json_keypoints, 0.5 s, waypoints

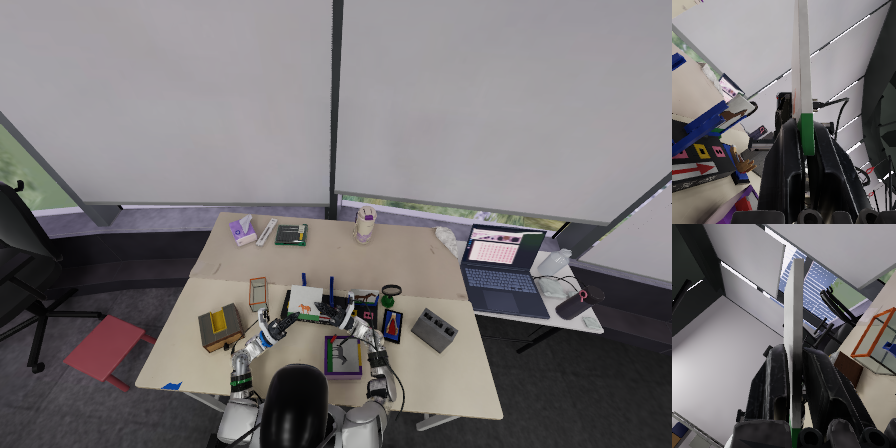R 334 7 196, 30 90 31, 57 9 -82, 10. L 300 70 179, 60 -73 33, -57 -9 82, 5. Camera -56 -62 1019, 67 3 -74, 8 -100 3
{"right": {"points": [297.7, -101.7, 159.0, 325.2, 5.2, 208.4, 342.5, 7.9, 183.7]}, "left": {"points": [228.6, 157.4, 139.3, 293.0, 68.6, 189.7, 307.2, 70.9, 169.3]}}

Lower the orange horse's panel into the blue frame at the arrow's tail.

{"right": {"points": [297.9, -101.5, 158.8, 328.3, 5.8, 204.3, 339.7, 7.6, 188.0]}, "left": {"points": [228.6, 157.2, 139.5, 289.1, 67.9, 195.4, 311.1, 71.4, 163.8]}}
